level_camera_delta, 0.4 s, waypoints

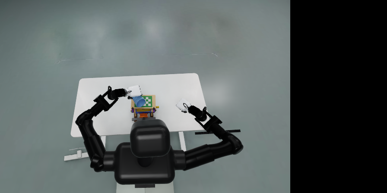R 276 1140 479, -14 98 -10, -59 0 81, 7, tips -44 127 181, -48 160 201, -49 123 148, -68 130 138, -88 137 128. L -72 1091 573, 8 100 -1, 94 -8 32, 64, tips 35 98 189, 37 194 198, 43 125 148, 65 130 140, 85 134 133. Camera 1309, 0 88 47, 100 0 0

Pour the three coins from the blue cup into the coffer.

R500500501500500500498t500500500i500501500 L501503498510500506455t500500500
